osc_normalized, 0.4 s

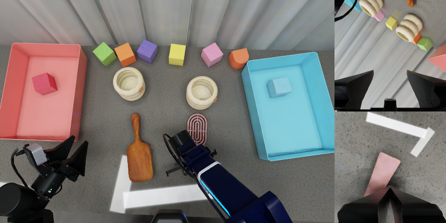R 298 -62 16, -4 -3 -100, -38 92 -1, 0. L 350 253 230, 86 -46 -21, 25 75 -61, 69. Camera 308 6 855, 20 2 -98, 2 -100 -2

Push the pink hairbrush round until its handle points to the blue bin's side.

[0.010, -0.337, 0.008, 0.015, 0.000, 0.424, 1.00, 0.000, 0.000, 0.000, 0.000, 0.000, 0.000, -0.62]
